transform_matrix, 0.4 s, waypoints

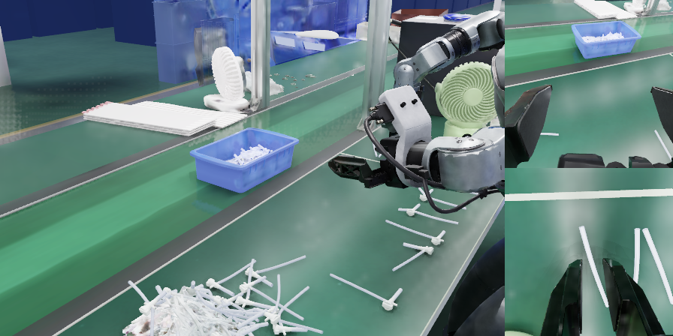R 264 -151 18, -1 7 -100, 100 -1 -2, 15. L 157 285 163, 90 -35 -26, -35 -94 4, 82. Camera -124 890 420, 56 -73 -39, -79 -61 0
right matrix: 0.009 1.000 -0.014 0.264 0.998 -0.008 0.067 -0.151 0.067 -0.015 -0.998 0.018; gripper: 0.015
left matrix: 0.257 -0.348 0.901 0.157 -0.053 -0.937 -0.347 0.285 0.965 0.041 -0.259 0.163; gripper: 0.082

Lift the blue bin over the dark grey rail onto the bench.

right matrix: 0.091 0.995 0.035 0.289 0.992 -0.094 0.089 -0.140 0.092 0.027 -0.995 0.045; gripper: 0.043
left matrix: 0.257 -0.348 0.902 0.157 -0.054 -0.936 -0.347 0.285 0.965 0.040 -0.259 0.163
